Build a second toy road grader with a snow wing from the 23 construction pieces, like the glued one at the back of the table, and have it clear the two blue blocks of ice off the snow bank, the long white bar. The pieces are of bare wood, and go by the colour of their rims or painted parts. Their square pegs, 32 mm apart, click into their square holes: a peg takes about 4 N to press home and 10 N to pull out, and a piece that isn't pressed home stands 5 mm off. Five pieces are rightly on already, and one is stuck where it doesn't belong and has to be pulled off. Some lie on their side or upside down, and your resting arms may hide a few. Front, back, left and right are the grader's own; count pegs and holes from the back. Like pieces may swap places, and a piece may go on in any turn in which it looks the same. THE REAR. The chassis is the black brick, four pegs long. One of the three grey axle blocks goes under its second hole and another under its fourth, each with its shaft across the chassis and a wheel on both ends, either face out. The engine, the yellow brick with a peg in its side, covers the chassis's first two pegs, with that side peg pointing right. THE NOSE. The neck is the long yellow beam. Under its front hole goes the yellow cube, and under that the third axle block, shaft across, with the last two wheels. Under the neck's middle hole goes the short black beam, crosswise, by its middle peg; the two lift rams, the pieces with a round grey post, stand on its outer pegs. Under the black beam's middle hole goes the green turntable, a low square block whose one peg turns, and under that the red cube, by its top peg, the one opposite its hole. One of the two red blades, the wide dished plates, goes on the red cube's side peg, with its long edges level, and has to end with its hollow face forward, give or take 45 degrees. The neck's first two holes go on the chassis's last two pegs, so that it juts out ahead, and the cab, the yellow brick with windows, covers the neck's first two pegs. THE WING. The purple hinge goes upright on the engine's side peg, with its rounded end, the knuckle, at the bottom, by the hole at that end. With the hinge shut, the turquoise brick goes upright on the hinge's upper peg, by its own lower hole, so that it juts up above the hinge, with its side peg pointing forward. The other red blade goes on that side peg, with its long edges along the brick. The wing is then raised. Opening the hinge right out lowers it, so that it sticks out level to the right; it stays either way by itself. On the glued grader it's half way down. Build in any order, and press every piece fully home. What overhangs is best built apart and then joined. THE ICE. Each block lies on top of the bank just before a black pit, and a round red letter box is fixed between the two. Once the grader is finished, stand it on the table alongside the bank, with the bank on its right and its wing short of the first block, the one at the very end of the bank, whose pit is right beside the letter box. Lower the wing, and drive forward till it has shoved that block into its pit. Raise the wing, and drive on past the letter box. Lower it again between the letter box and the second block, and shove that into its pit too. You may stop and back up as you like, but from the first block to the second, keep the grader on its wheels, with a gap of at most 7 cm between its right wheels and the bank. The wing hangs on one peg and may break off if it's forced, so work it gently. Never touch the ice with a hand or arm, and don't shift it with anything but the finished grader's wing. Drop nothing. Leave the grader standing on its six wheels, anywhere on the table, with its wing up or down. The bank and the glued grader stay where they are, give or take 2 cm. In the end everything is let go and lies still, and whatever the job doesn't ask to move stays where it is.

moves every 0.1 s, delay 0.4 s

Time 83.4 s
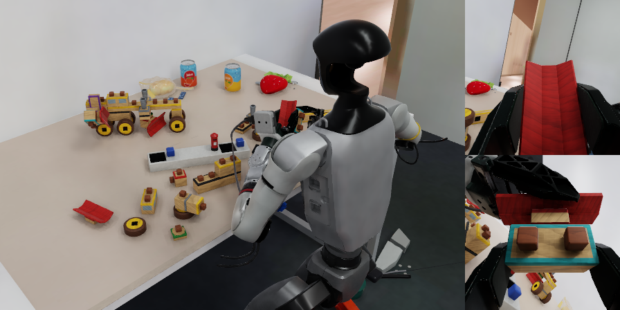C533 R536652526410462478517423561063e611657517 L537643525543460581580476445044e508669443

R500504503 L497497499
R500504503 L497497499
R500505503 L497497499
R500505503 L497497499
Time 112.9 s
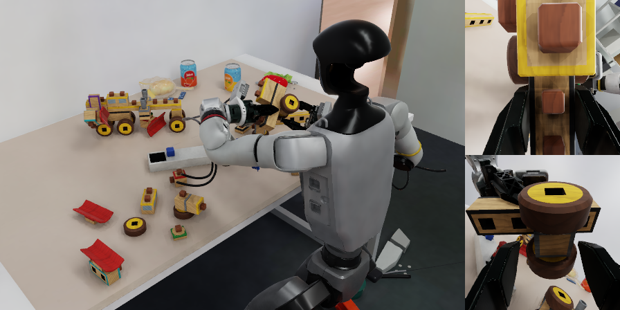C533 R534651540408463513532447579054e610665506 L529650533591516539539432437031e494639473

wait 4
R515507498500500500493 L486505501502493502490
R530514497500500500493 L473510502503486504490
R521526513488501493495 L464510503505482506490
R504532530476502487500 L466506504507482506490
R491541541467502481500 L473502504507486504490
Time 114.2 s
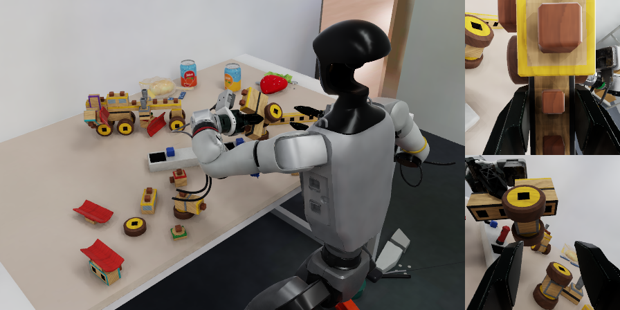C533 R539659545405473518529456585048e613662507 L518657534579523557557438446031e491643466

R495535528475502485500 L499495501
R493525518484501490500 L499495501
R489516512492501495500 L499495501
R493509505497501498500 L499496500
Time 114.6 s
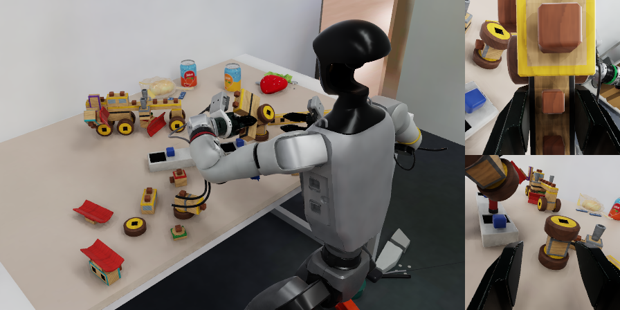C533 R534672559403502525524485596048e610659516 L514658534574523563562440449031e490644463

R498506502 L499497500
R502503501
R501502502
R501502502
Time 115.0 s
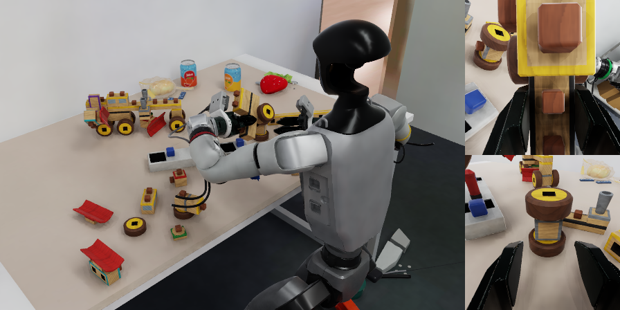C533 R530679565404515524525500597048e605658521 L514657534574522563562440449031e490644463

R501501502
hold
hold
hold
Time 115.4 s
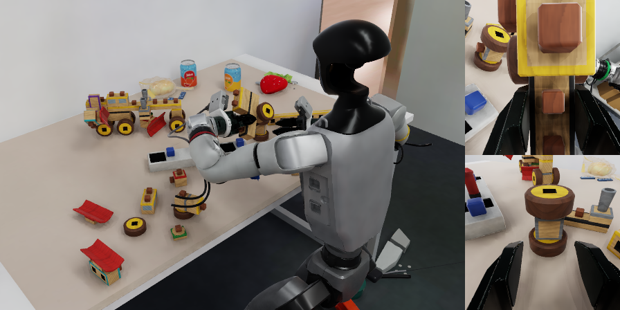C533 R530680565404516525525500597048e604659521 L513656534574522564562441449031e490644463

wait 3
R490502502
R480504505
R477506507
R480509506
R486509504
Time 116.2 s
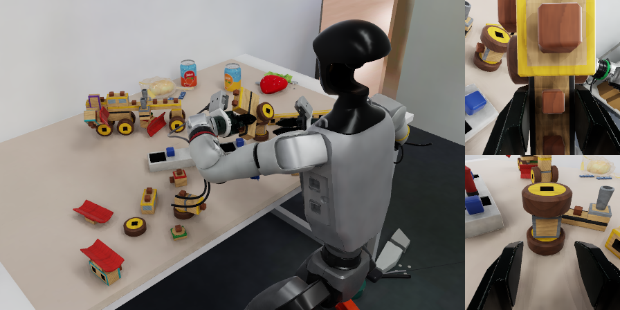C533 R530680565405517525525500597048e603659521 L514656534574522564562441449031e490644463

R489508502
R495506501
R497503500
R499501499
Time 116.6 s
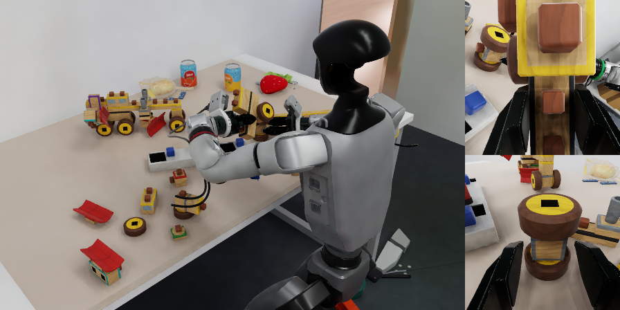C533 R522680567404516524524500597048e596660523 L514656534574522564562441449031e490644463

R498500498
R498500498
R498500498
R498500498
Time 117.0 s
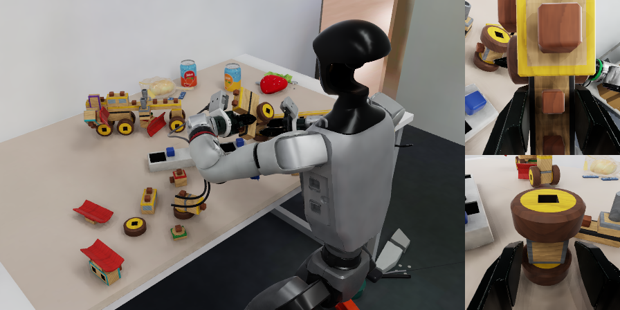C533 R520682568405518525525500597048e594660524 L514656534574522564562441449031e490644463

hold
hold
hold
hold
R500499500500500500470
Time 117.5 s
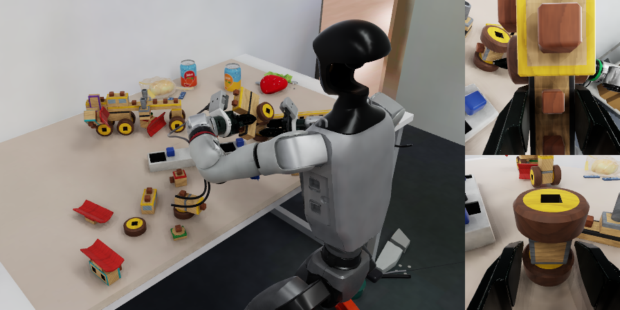C533 R520682568405517524525500597048e594660524 L514656534574522564562441448031e490644463

R500500500500500500470
R500500500500500500483
R500500501500500500487
R500500501500500500487
R501500501500500500487
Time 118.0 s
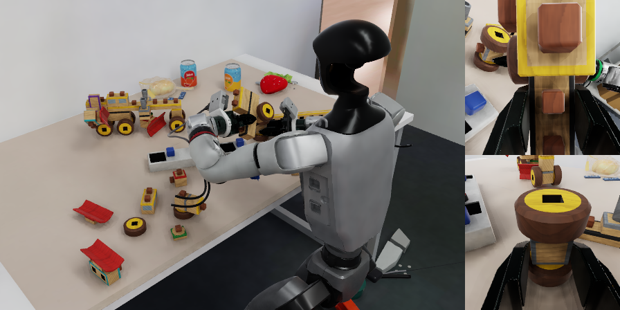C533 R520682567405517524525500597033e593660524 L514656534574522564562441448031e490644463

hold
hold
hold
hold
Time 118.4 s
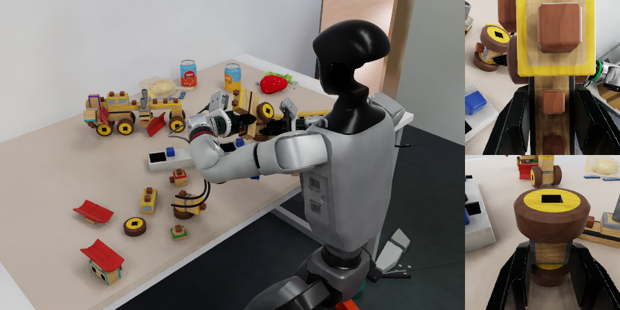C533 R520682568405517524525500597031e594660524 L514656534574522564562441448031e490644463

R501490499
R501480497502499501490 L500499500
R505476485508492508490
R510478475513487514490
R515477466520482516490 L501493501500500498490
R517476463525481516490 L502486502500500497490
R517478465525482513490 L504484507499499492490
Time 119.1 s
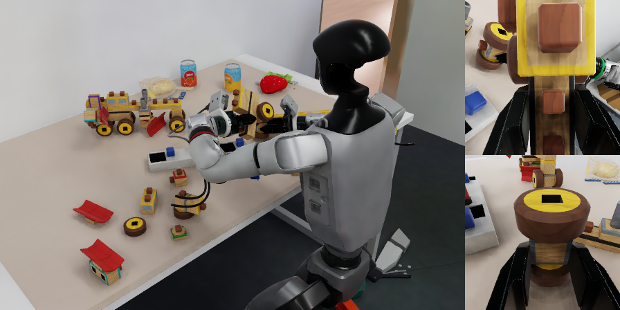C533 R520679567404517523523498597031e596659524 L513656534574522564562441448031e490643463

R516482469523484511490 L505486511498498489490
R513486475519487507490 L508491517496497482490
R511490480516490505490 L509495521496496478490
R510492482513492503490 L509503522496497478490
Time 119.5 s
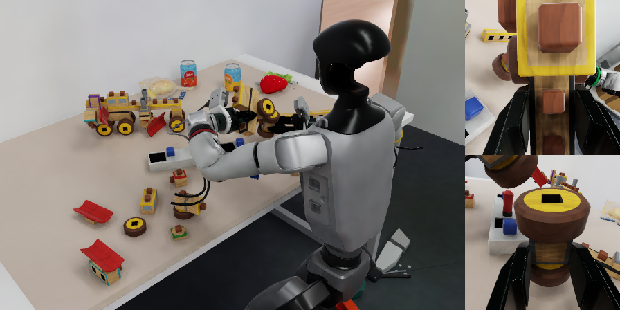C533 R525672555400496503504478598031e599661521 L514653535575520564560440448031e490643464

R510493485513493503490 L506509520496496481490
R501493488509495502490 L502513513498497488490
R493493491505497501490 L500515507499498494490
R492496495 L500512502
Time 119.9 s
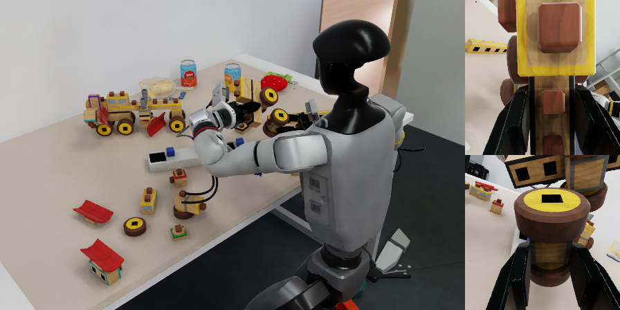C533 R529666546402489485491456590031e600661520 L518650541576506565548427451031e493644469

R496499497 L501511500
L502506499
L502506499
L503506499
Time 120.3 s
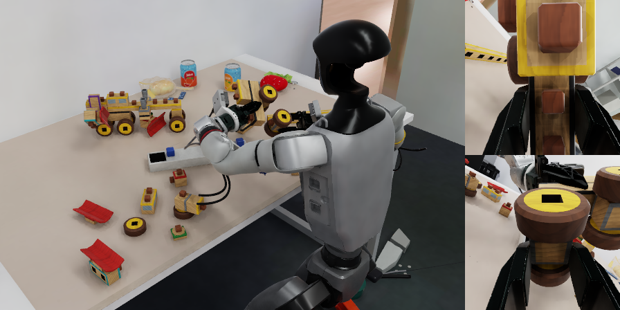C533 R529664542403489478487447584031e601661520 L518652546573495568538420454031e497646473

L503505499
L502504499
L502503499
L501502499
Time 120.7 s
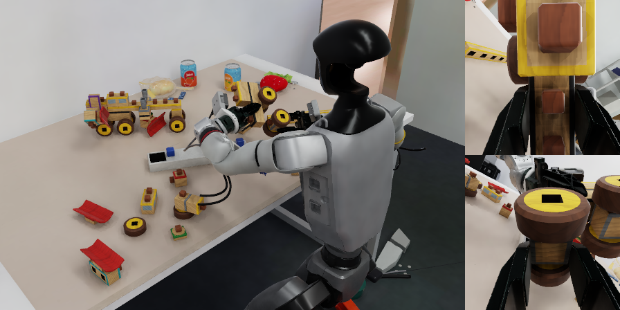C533 R528664542403489477487446583031e601661520 L518653546573495568538420454031e497646474

hold
hold
hold
R497498500
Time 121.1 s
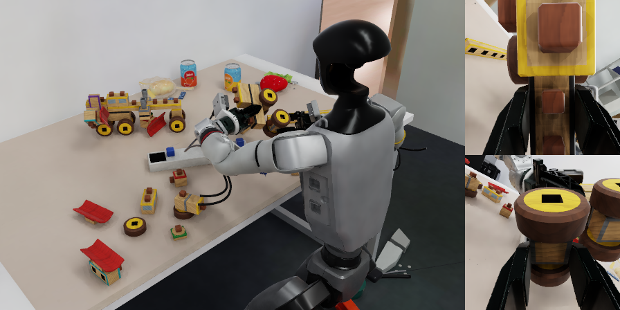C533 R528664541403489477487447584031e601661520 L519654546573496568538420455031e497646474

R494497500500499501490
R493498499
R494499499
R496500498
R495500498
R496499498
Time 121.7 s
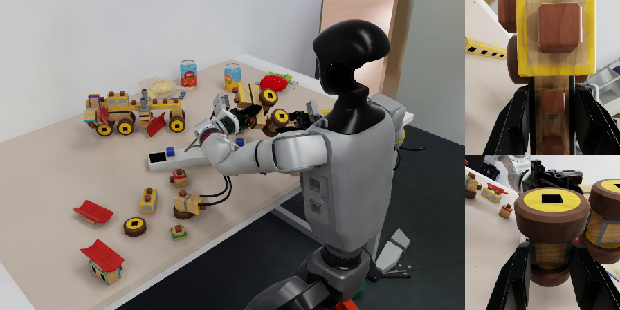C533 R527663542403488477487447584031e601661520 L519654546573497568538420454031e497646474

R497499498
R498499498
R498499499
R498500499
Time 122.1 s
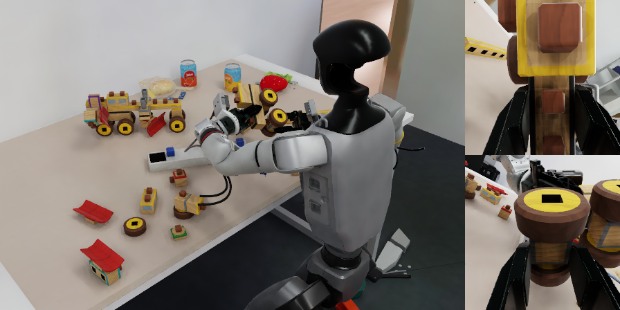C533 R526663541403488477487448584031e600661521 L519654546573497568538420454031e497646474

hold
hold
hold
hold
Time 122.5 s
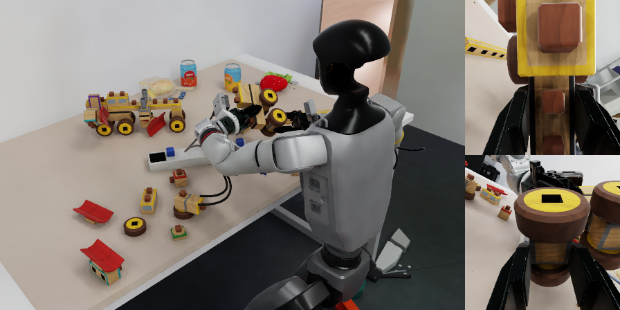C533 R526663541403488477487447584031e600661521 L519654546573497568538420454031e497646474

hold
R500500499
R499500498
R498499498
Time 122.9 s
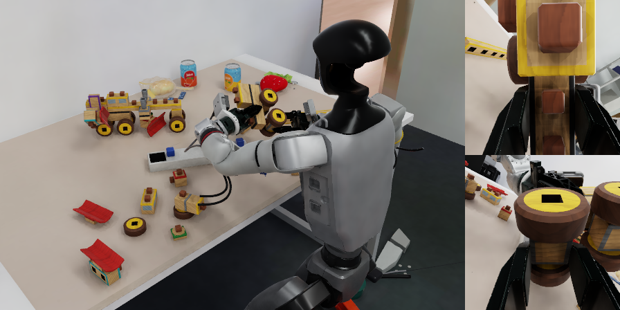C533 R526663541403488477486447584031e599661521 L519654546573497568538420454031e497646474

R498499498
R498499499
R498499499
R498499499
R497498499
R497498499
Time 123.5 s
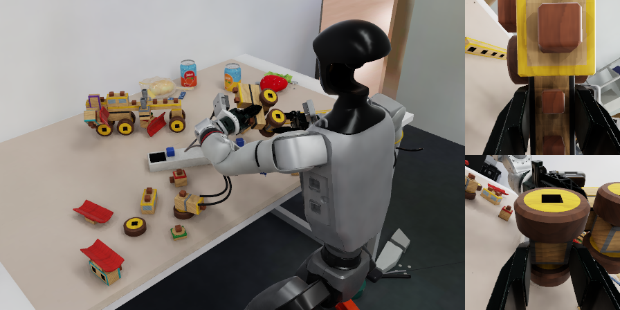C533 R525663541403488477486447584031e599661521 L519654546573497568538420454031e497646474

R497498499
R497498499
R498498499
R498498499 L502500501
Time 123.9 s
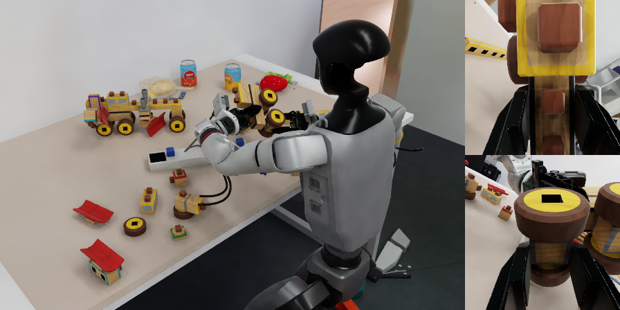C533 R525663540403489477486447584031e599661521 L519654546573497568538420455031e497646474

R498498499 L502500501
R498498499
R499497499 L502499500
L502499500
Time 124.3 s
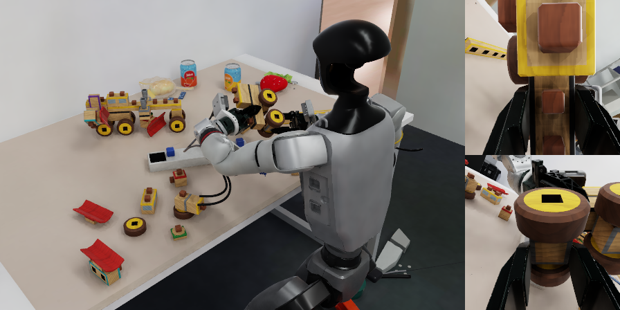C533 R524663540403489477486447584031e599661521 L518654545573497568539420455031e497646473

hold
hold
hold
R498498498501500500490 L503499500500501500490
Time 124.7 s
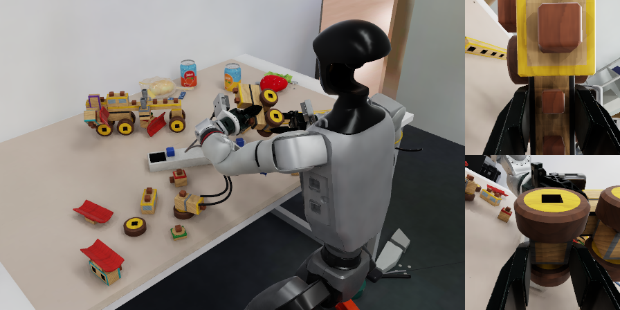C533 R524663540404488477486447584031e599661521 L519654546574496568538419454031e497646474

R495495497501499501490 L506499499500502499490
R493494495 L508500499
R492494495501498502490 L510501499500503499490
R493495495501498504490 L509502499499503498490
R494495495500498506490 L511502499499504498490
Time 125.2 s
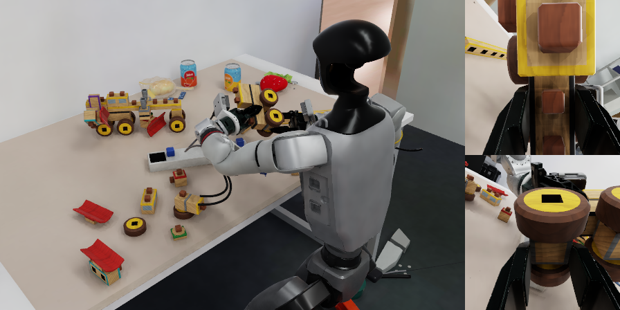C533 R524663540403488477486447584031e599661521 L519654546574497568538420454031e497646474

R495494495501496504490 L513502499499504498490
R496492495503494502490 L513500499499505498490
R497492495503496499490 L513500499499505498490
R497493494502499498490 L513501498499505498490
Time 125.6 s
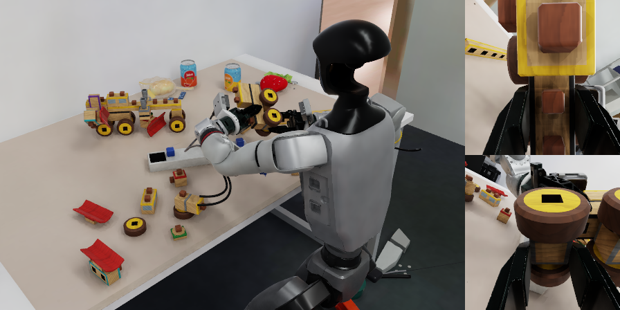C533 R522662540404488477486447584031e598661521 L519654546573497568539420454031e497646473

R496495493501501500490 L513503498499504499490
R495496493499502503490 L512504499498504499490
R495496494500499504490 L512504499499504499490
R496495495501496504490 L512503499499504499490
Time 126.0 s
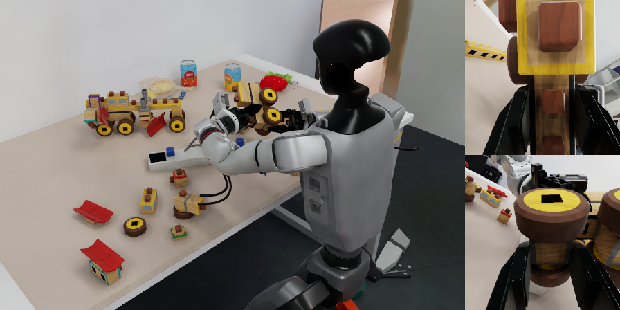C533 R522662540404489475485446583031e598661521 L519653546573496568538420454031e497646474

R498497498501497502490 L507501499500502500490
R501500500500499501490 L501500499500500500490
R502501501500500500490 L498500499
R503503502500500499490 L495500500500499500490
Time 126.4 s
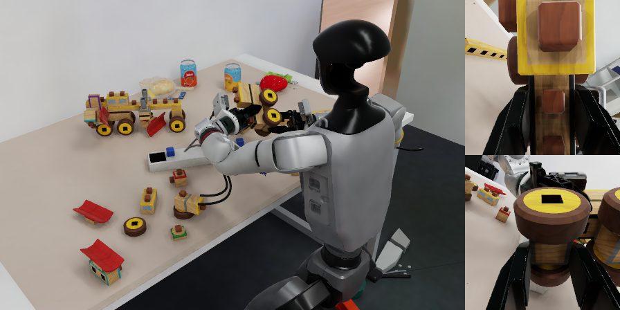C533 R522662540403489478487447584031e599661521 L519654546573496568538420454031e497646474

R503503502 L496500500
R502503502 L496500500
R502503502 L496499500
R502503502 L496499500
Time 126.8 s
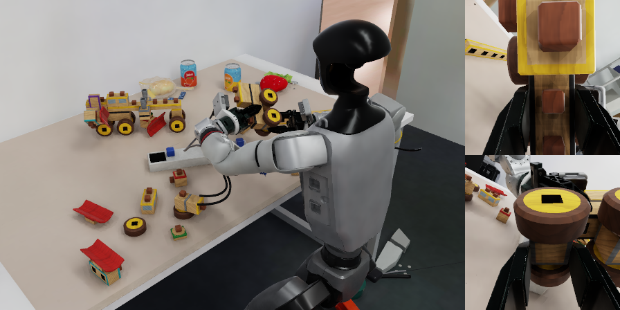C533 R522662540403489477486447583031e598661521 L519654546573496568538420454031e497646474

R502503502 L495499500
R502502502 L495499500
R501502502 L495499500
R501503502 L495499500
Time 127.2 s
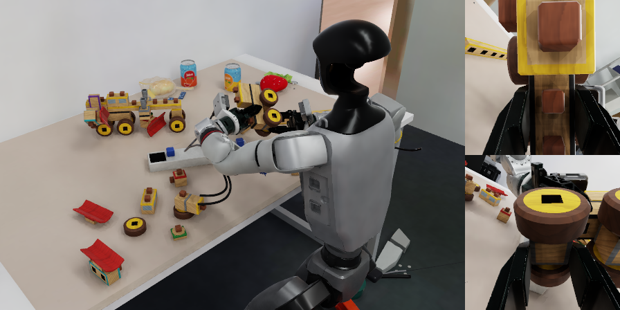C533 R522662540403489477486446583031e598661521 L519654546574497568538420454031e497646474

R501503502 L496500500
R501502502 L496500500
R501502502 L496500500
R501502502 L496500500
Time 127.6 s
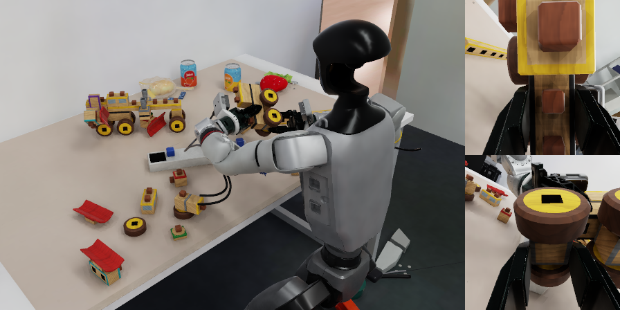C533 R522662540404488476486446583031e598661521 L519654546574496567538420454031e497646474

R501502502 L496500500
R501501500499501499524 L499500500
R500500500500500500524 L501500500500500500490
R499498499500500501517 L503500500
R497495498 L508500500
R498496498 L507500500
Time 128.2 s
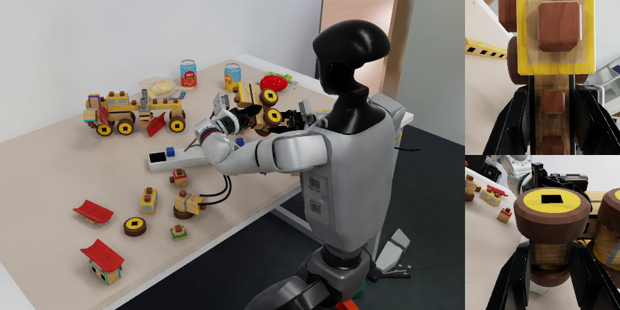C533 R522662540403489476486446583034e598661521 L518654546574496568538420454031e497646474

R498496498 L507501500
R498496498 L507501500
R498496498 L507501500
R498496498 L506500500
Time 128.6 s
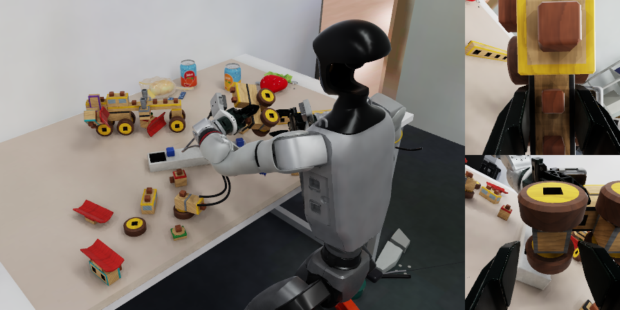C533 R523663540403490477486447584054e599661521 L517654545572497569540420455031e497646473

R499497498 L504500500
R499498499 L503499500
hold
hold
hold
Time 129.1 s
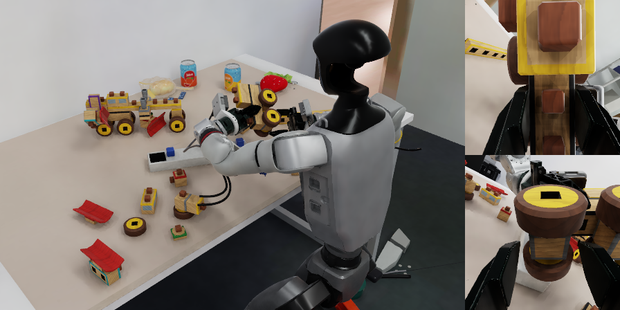C533 R522663540403489477486447584054e599661521 L518654545573497568539420454031e497646473

hold
hold
hold
R513502503 L501501497503503509490
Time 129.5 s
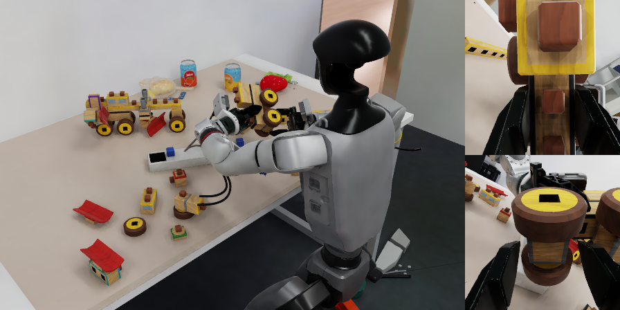C533 R522662540403488477486447583054e598661521 L519654545574497568539420454031e497646473

R527503507 L502502493506506519490
R530498523494508499500 L502503489509509529490
R524491538488515498500 L502504488510511533490
R517486547483520496500 L503504488511513534490
R513483552480523496500 L503504488510514534490
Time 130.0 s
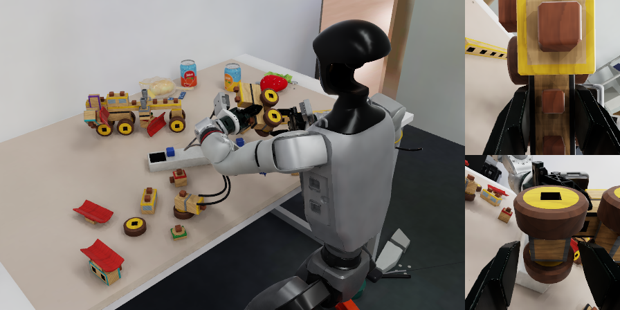C533 R524663540404489476485446583054e600661521 L519654545575499566541422452031e497645473

R511485549480522495500 L501505488509514533490
R510487545482521496500 L500505488508514533490
R509489538485518497500 L499505488507515532490
R509491533487515497500 L499505488506516531490
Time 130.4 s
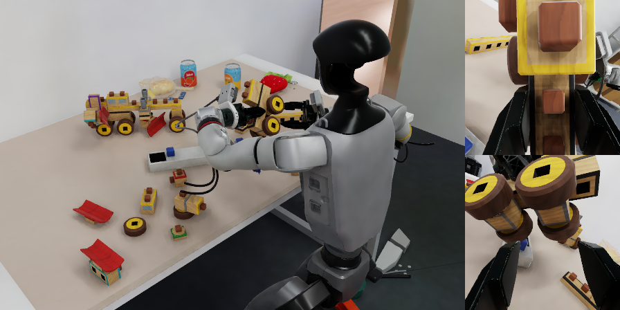C533 R532660552401491494499458591054e606657521 L521654541580520556557448437031e493641472

R507493525490511498500 L498506488504516530490
R506493520493509499500 L497508488502516529490
R505495512496505499500 L495510488501516528490
R504496507499503500500 L495513488500516528490
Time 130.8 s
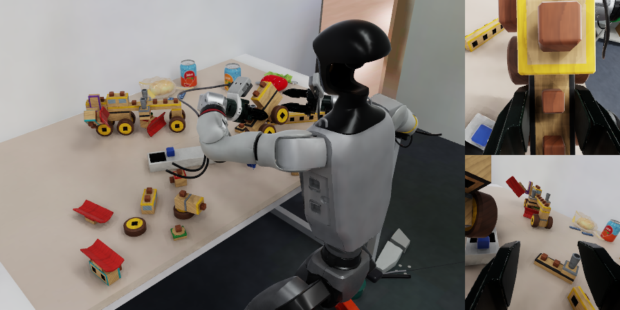C533 R535656567402497519519476595054e609651523 L522655536578546543557476421031e492634472

R503496504 L494522488498515527490
R502496503 L494529489496514525490
R502497503 L494536493497510518490
R502497503 L493539498498506512490
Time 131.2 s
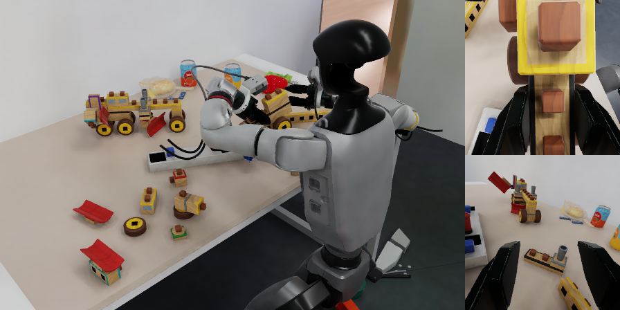C533 R536655572404502527526483595054e610649524 L523656531567569527542495409031e492628473

R502498502 L492533501500501507490
R502499502 L492525504501499504490
R502499502 L491513505502497503490
R501500501 L493506505502498502490
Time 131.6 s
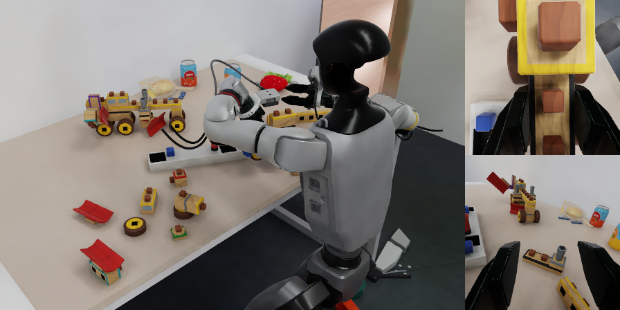C533 R536655572404501528527483595054e610649524 L524666526552584512525498403031e493626475

L493502504502498502490
L493502504502498502490
L493502504502497502490
L493502504502497501490
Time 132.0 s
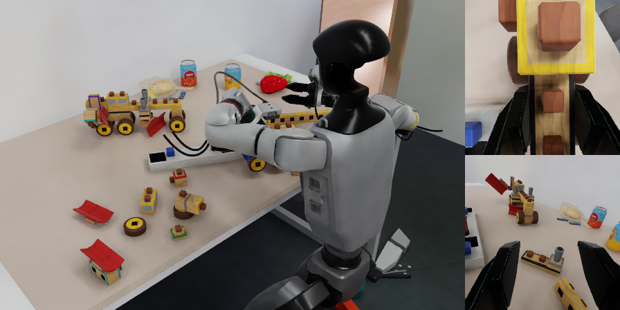C533 R537654573404500528528483595054e610649524 L524674525550586510523498403031e494630476

L494501503
L496499502
L498499501
hold
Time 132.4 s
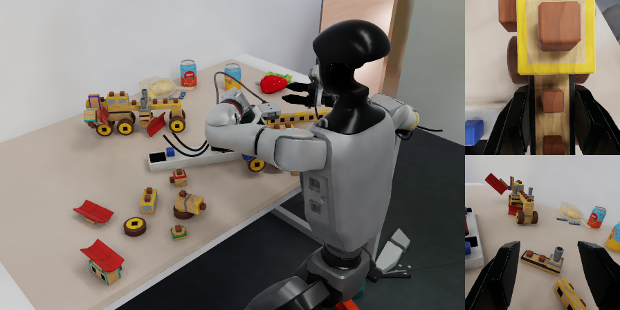C533 R537654573404501528528483595054e610649524 L523674526549586511524499403031e494630476

hold
hold
L500504500
L500508500
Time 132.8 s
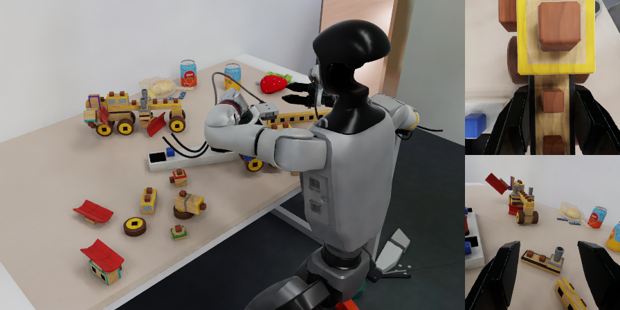C533 R537654573404501528528483595054e610649524 L522674526549586513525500403031e494631476

L500510500
L501509500
L501507500
L501506500
L500504500
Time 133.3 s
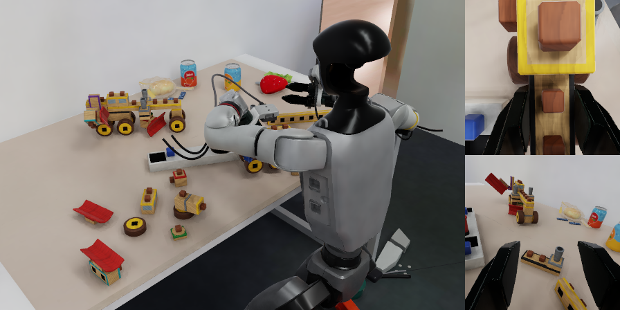C533 R537654573404501528528483595054e610649524 L522676526549586513526500403031e494631475

L500503500
hold
hold
L501501499
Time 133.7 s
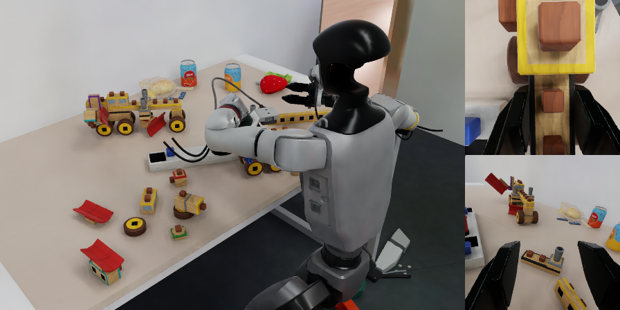C533 R537654573404501528528483595054e610649524 L522678526549586513526500403031e494632475

L501501499
hold
hold
hold
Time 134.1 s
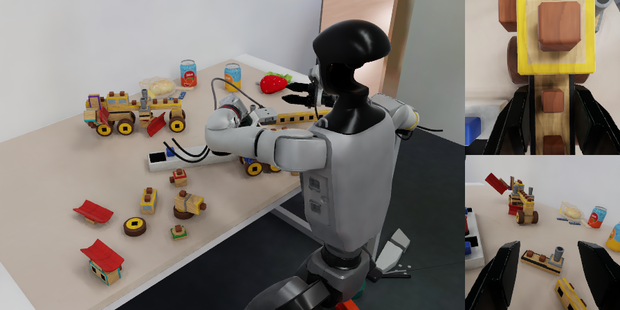C533 R537654573404501528528483595054e610649524 L522678527549586513526500403031e494633476

hold
L501501500499500500516
L501501500499500500516
L500500500500500501511
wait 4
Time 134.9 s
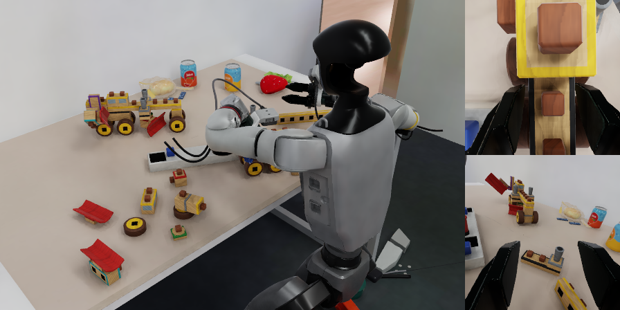C533 R537654573404501528528483595054e610649524 L522679527549586513525500403045e494633476

hold
hold
hold
hold
